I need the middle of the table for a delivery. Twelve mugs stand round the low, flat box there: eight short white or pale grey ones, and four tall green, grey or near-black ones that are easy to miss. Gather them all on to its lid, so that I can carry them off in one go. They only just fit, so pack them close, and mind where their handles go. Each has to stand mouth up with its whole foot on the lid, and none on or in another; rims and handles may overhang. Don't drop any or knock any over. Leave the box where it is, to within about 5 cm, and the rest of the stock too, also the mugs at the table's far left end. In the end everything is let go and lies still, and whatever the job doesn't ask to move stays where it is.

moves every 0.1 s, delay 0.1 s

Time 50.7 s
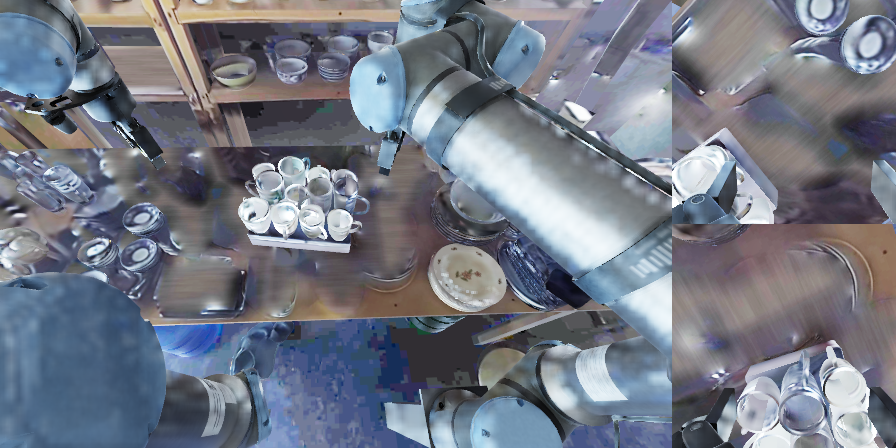C558 R535615360500600500461500408087 L405615360500600500423500564088

done
